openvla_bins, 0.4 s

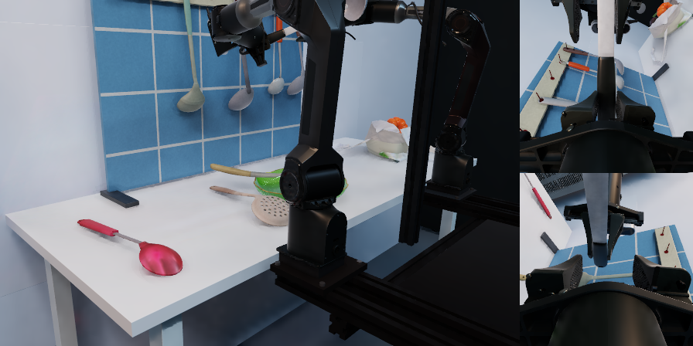R 97 -372 1079, -88 32 -35, -31 -95 -9, 55. L 8 -331 1063, 36 -12 92, 30 95 1, 23. Camera 358, 1 -96 -27

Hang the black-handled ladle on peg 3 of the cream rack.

127 129 124 117 123 129 142 129 128 129 128 128 128 2
